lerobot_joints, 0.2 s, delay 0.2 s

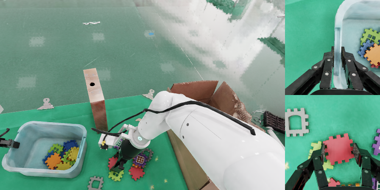R joints 87 -81 -78 17 -85 -61 23, 460 -67 16, 4 35 -93, 92 -38 -10, 54. L joints -94 63 65 -32 103 64 -75, 566 282 108, 28 -14 -95, -26 -96 7, 13. Camera 222 -55 745, 60 -22 -77, -23 -97 10
{"right_j1.pos": 87.3, "right_j2.pos": -81.4, "right_j3.pos": -77.6, "right_j4.pos": 17.4, "right_j5.pos": -84.8, "right_j6.pos": -61.3, "right_j7.pos": 23.2, "right_grip.pos": 54, "left_j1.pos": -93.5, "left_j2.pos": 62.7, "left_j3.pos": 64.9, "left_j4.pos": -32.2, "left_j5.pos": 102.6, "left_j6.pos": 63.9, "left_j7.pos": -74.7, "left_grip.pos": 14}

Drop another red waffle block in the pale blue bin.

{"right_j1.pos": 87.5, "right_j2.pos": -81.7, "right_j3.pos": -77.6, "right_j4.pos": 16.8, "right_j5.pos": -84.7, "right_j6.pos": -61.5, "right_j7.pos": 22.9, "right_grip.pos": 42, "left_j1.pos": -93.5, "left_j2.pos": 62.7, "left_j3.pos": 64.9, "left_j4.pos": -32.2, "left_j5.pos": 102.6, "left_j6.pos": 63.9, "left_j7.pos": -74.7, "left_grip.pos": 3}
